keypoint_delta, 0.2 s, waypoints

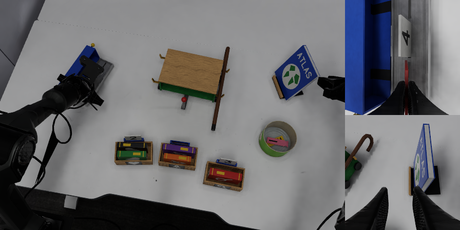R 410 726 400, -36 63 69, 93 26 24, 23. L -281 880 451, -18 88 44, 83 38 -41, 2. Camera 944, 0 92 38, 100 0 0

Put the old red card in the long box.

R500500500504501501496499499 L502499500495499501502503497
